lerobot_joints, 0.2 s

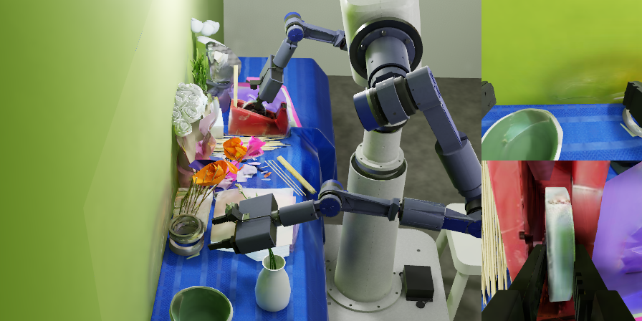R joints -108 75 95 -136 14 83 5, 316 -351 101, 40 2 -92, 4 -100 0, 14. L joints 107 94 -80 -121 22 25 -15, 376 429 254, 93 0 -36, 0 -100 -1, 82. Camera 221 1793 1552, 5 -78 -62, -100 -7 0
{"right_j1.pos": -107.8, "right_j2.pos": 75.2, "right_j3.pos": 95.2, "right_j4.pos": -136.5, "right_j5.pos": 14.1, "right_j6.pos": 83.4, "right_j7.pos": 5.2, "right_grip.pos": 17, "left_j1.pos": 107.3, "left_j2.pos": 93.6, "left_j3.pos": -80.0, "left_j4.pos": -121.4, "left_j5.pos": 22.4, "left_j6.pos": 25.4, "left_j7.pos": -15.1, "left_grip.pos": 100}

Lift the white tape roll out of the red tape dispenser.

{"right_j1.pos": -107.8, "right_j2.pos": 75.1, "right_j3.pos": 95.2, "right_j4.pos": -136.5, "right_j5.pos": 14.1, "right_j6.pos": 83.4, "right_j7.pos": 5.2, "right_grip.pos": 0, "left_j1.pos": 107.3, "left_j2.pos": 93.6, "left_j3.pos": -80.0, "left_j4.pos": -121.4, "left_j5.pos": 22.4, "left_j6.pos": 25.4, "left_j7.pos": -15.1, "left_grip.pos": 100}
